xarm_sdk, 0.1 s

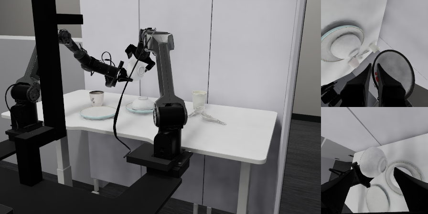R 489 73 233, 61 53 -60, 12 -80 -58, 99. L 498 122 151, 41 -85 -34, 69 4 73, 13. Camera -818 -645 426, 88 40 -27, 42 -91 1
right.set_servo_cartesian([489.1, 72.6, 233.3, -135.6, -33.6, -19.6])
right.set_gripper_position(841)
left.set_servo_cartesian([497.8, 122.4, 150.6, 115.0, 36.8, 41.7])
left.set_gripper_position(113)

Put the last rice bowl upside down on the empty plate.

right.set_servo_cartesian([500.8, 85.2, 220.4, -136.4, -33.2, -16.9])
right.set_gripper_position(850)
left.set_gripper_position(0)
